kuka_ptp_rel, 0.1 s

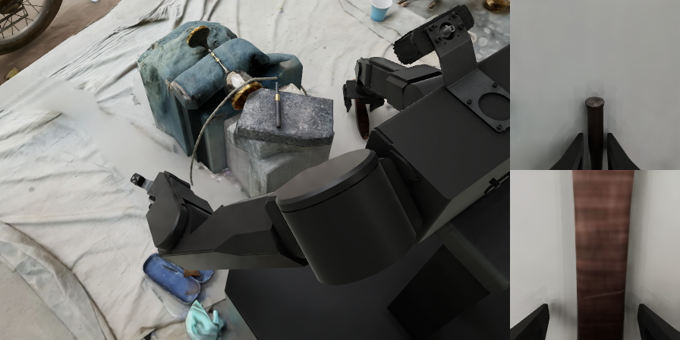R joints -31 10 -13 -25 -12 -14 55, 429 -362 19, 1 -1 -100, -57 -82 1, 66. L joints 34 -18 -56 32 87 19 -33, 470 252 17, 22 -15 -96, 44 -87 23, 17. Camera -128 414 1155, 42 -30 -86, -58 -82 0

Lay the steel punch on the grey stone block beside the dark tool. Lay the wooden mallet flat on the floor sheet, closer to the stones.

R: GRIP(66.0)
L: PTP_REL {A1 0.00, A2 -0.01, A3 0.00, A4 0.20, A5 0.00, A6 0.08, A7 -0.01}
L: GRIP(16.5)
